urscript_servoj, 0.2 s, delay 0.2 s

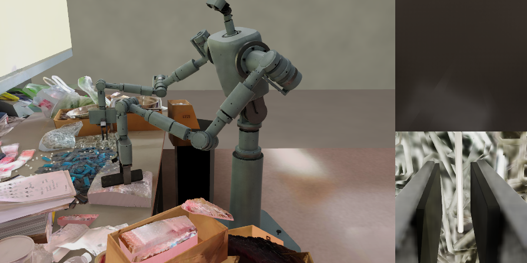R joints 159 -62 -103 -49 29 100 -90, 635 -530 33, 1 1 -100, 99 -16 0, 15. L joints -145 -96 136 -74 -23 104 -49, 616 154 97, 1 0 -100, 2 -100 0, 86. Base. Head -6 55. Camera 792 1600 821, -31 -89 -34, -95 33 0
servoj([2.7781, -1.0788, -1.8050, -0.8542, 0.4984, 1.7377, -1.5679]) # right
rq_move(213) # right
servoj([-2.5305, -1.6811, 2.3781, -1.2951, -0.3962, 1.8228, -0.8565]) # left
rq_move(7) # left
set_base([0.000, 0.000, 0.0000])
set_head([-0.1051, 0.9568])

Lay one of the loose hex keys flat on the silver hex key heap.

servoj([2.7664, -1.0997, -1.7459, -0.8542, 0.4418, 1.7427, -1.5923]) # right
rq_move(215) # right
servoj([-2.5168, -1.6810, 2.3827, -1.2779, -0.3887, 1.8000, -0.8524]) # left
rq_move(0) # left
set_base([0.000, 0.000, 0.0001])
set_head([-0.1038, 0.9567])
